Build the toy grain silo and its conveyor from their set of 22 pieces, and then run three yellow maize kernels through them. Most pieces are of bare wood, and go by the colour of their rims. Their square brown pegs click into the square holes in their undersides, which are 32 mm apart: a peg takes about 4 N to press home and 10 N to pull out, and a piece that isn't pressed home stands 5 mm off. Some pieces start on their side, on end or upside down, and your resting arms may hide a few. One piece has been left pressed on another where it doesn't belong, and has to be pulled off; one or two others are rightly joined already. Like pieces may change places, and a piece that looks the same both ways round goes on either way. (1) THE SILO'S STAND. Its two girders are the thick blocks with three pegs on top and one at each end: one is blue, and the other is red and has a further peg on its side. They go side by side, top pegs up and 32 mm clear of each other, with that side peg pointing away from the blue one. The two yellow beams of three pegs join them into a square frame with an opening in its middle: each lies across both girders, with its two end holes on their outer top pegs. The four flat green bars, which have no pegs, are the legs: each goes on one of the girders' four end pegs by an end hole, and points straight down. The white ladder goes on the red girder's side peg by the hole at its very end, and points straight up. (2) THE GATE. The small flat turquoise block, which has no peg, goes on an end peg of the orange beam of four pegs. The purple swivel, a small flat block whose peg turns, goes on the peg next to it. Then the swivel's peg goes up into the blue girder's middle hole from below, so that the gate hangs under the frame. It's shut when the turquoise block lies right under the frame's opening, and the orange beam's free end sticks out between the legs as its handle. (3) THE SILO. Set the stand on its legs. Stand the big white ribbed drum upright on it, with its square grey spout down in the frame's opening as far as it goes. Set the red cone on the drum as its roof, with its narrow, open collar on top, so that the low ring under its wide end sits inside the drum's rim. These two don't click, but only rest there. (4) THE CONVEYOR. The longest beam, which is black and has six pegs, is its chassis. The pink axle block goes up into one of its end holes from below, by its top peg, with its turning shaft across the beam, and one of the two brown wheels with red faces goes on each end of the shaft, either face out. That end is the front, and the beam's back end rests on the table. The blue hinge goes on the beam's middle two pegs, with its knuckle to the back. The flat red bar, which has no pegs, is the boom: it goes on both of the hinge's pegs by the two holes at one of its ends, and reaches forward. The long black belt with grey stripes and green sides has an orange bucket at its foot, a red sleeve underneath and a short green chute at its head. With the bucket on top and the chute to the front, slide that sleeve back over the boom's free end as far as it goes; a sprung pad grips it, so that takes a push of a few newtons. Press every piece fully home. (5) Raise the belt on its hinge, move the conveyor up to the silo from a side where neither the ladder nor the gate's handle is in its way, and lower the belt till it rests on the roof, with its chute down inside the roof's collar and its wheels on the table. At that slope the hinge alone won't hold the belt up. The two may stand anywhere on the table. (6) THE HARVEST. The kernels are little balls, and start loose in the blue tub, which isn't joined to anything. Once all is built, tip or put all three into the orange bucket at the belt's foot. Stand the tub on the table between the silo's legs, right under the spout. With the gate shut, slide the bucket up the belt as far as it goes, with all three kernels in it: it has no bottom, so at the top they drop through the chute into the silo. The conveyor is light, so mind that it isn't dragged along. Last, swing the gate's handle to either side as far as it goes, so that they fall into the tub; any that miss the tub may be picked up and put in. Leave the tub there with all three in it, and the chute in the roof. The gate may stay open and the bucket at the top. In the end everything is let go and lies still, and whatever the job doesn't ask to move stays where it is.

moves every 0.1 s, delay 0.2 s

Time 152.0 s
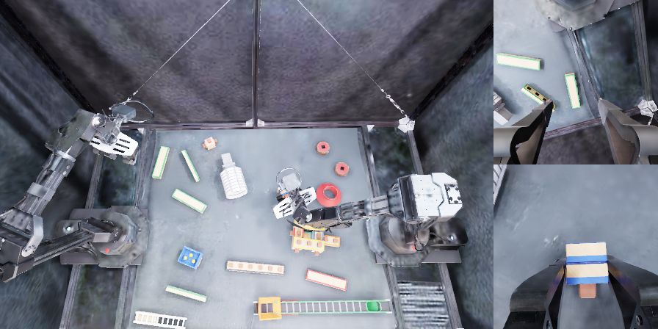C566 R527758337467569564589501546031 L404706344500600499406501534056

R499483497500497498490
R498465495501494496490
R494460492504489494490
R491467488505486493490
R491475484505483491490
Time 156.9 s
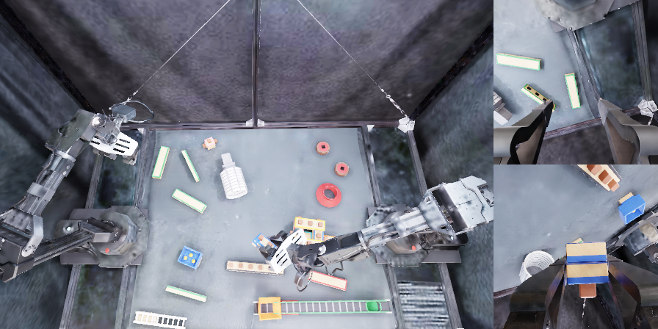C566 R505733287434573519437461433031 L404706344500600499406501534056

R492512482512481497490
R492514482512481497490
R491514482512480498490
R491515482512479498490
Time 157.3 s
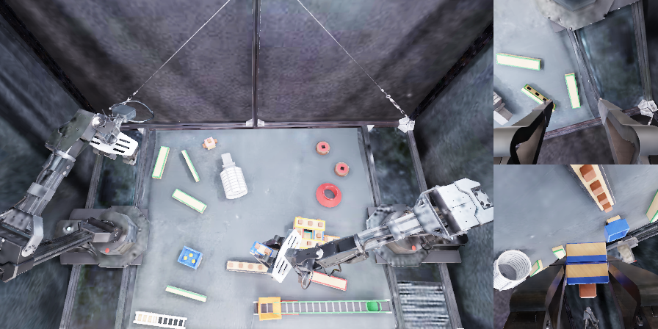C566 R503737282433573515454475415031 L404706344500600499406501534056

R492517482512480498490
R492517482512481499490
R493517483511482499490
R495514486508486499490
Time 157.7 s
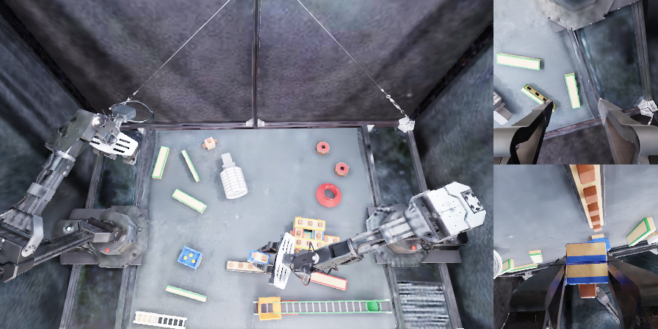C566 R501742277432573510474489404031 L404706344500600499406501534056

R496512490504492499490
R497511494502496499490
R497510494
R497510495
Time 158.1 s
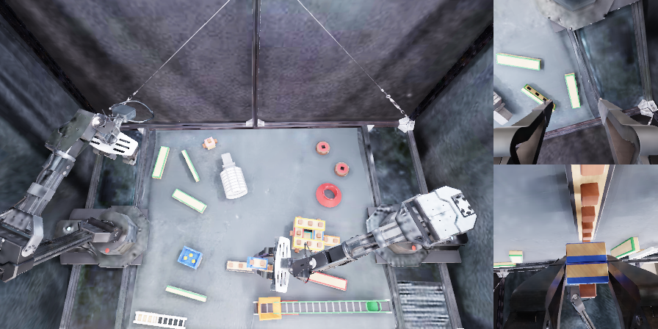C566 R500747274432573507487498401031 L404706344500600499406501534056

R498508495
R498509495500498500490
R499509495
R500507496
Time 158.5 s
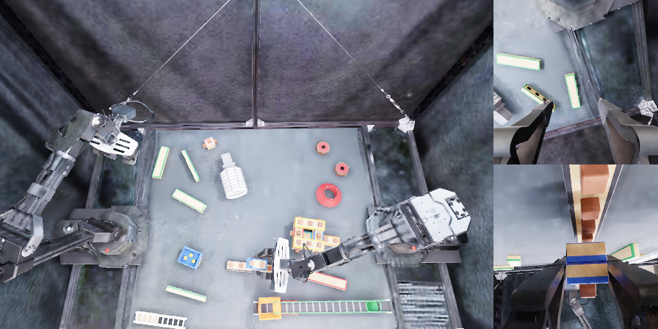C566 R500750273432573507488499401031 L404706344500600499406501534056

R500505497
R501504497
R501503497
R501503497
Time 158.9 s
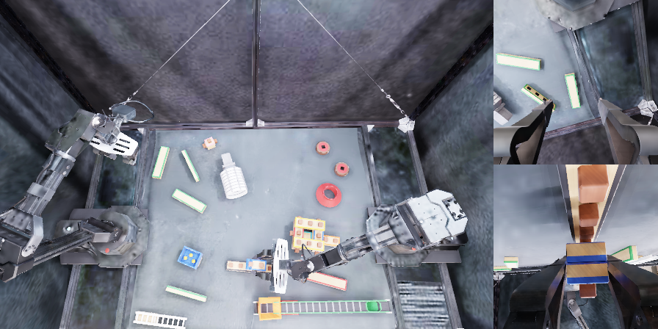C566 R499752273431573506490499401031 L404706344500600499406501534056

R501503497
R501502497
R500502498
hold
hold
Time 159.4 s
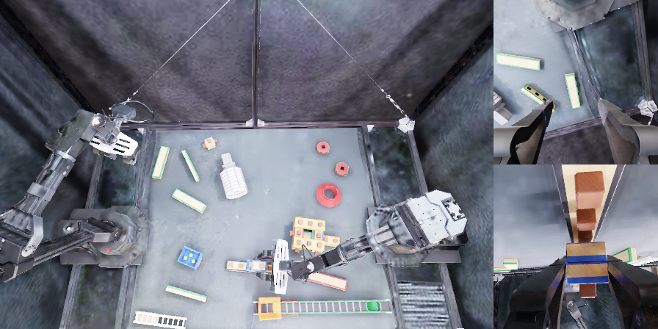C566 R500752272432573506490499401031 L404706344500600499406501534056

hold
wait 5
R499500500501500501490
R499500500501499502490
hold
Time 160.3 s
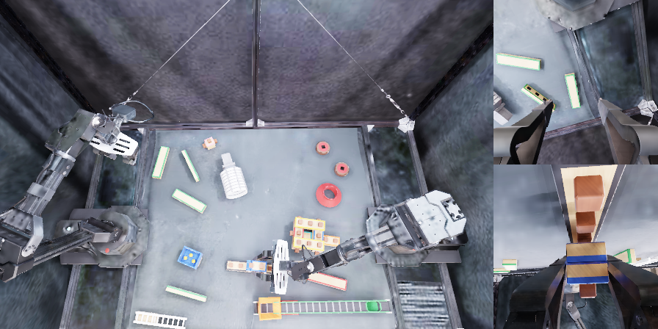C566 R500753272432573506490499400031 L404706344500600499406501534056

hold
R502503501
R502502501
R502502501
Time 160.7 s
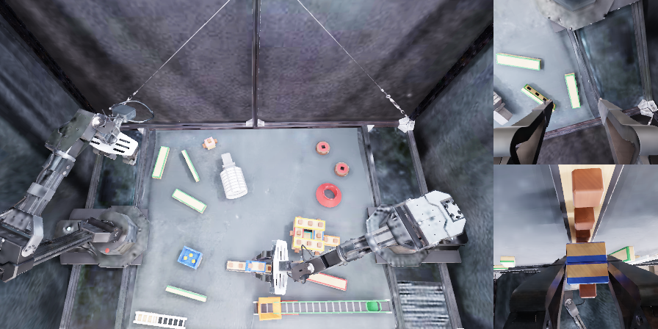C566 R499752272431572506491499400031 L404706344500600499406501534056

R501501501
hold
hold
hold
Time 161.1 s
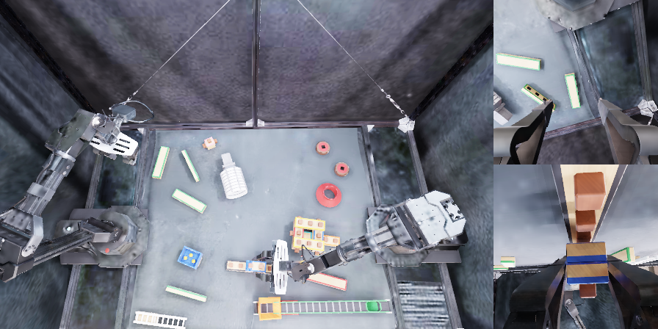C566 R499752272431572506491500400031 L404706344500600499406501534056

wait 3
R500501501
R500501501
R501503500
R501503500
R500503500
R500504500
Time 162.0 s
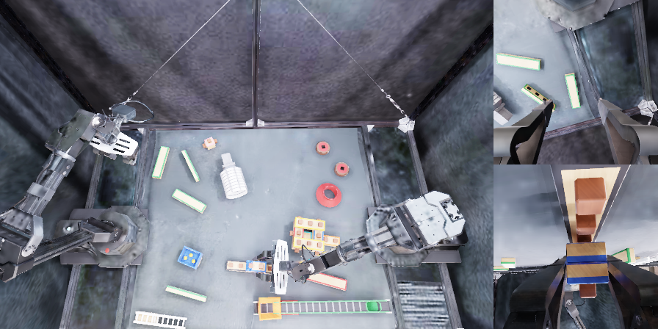C566 R499753272431572506491500400031 L404706344500600499406501534056

R500504500
R500504500
R501504500
R501503500
